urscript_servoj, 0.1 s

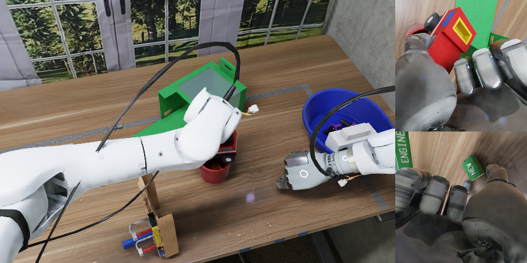R joints -72 -68 1 -105 -111 44 -33, 430 -323 16, 59 -17 -79, -27 -96 0, 38, tips -60 -138 234, -55 -185 235, -23 -143 136, -2 -144 133, 17 -151 126. L joints -21 14 97 -102 38 46 -62, 519 -93 141, -2 45 -89, 98 -19 -11, 46, tips -80 139 220, -88 205 222, -45 148 126, -24 150 123, -4 157 116. Camera 39 67 852, 59 -17 -79, -28 -96 0
servoj([-1.2607, -1.1793, 0.0130, -1.8306, -1.9290, 0.7664, -0.5744]) # right
rq_move(152) # right
set_thumb([-0.060, -0.138, 0.234]) # right
set_index([-0.055, -0.185, 0.235]) # right
set_middle([-0.023, -0.143, 0.136]) # right
set_ring([-0.002, -0.144, 0.133]) # right
set_little([0.017, -0.151, 0.126]) # right
servoj([-0.3594, 0.2452, 1.6988, -1.7775, 0.6601, 0.7959, -1.0864]) # left
rq_move(133) # left
set_thumb([-0.080, 0.139, 0.220]) # left
set_index([-0.088, 0.205, 0.222]) # left
set_middle([-0.045, 0.148, 0.126]) # left
set_ring([-0.024, 0.150, 0.123]) # left
set_little([-0.004, 0.157, 0.116]) # left

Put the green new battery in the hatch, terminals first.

servoj([-1.2244, -1.1650, -0.0271, -1.8023, -1.9493, 0.7589, -0.5877]) # right
rq_move(146) # right
rq_move(242) # left
set_thumb([-0.080, 0.138, 0.220]) # left
set_index([-0.088, 0.204, 0.222]) # left
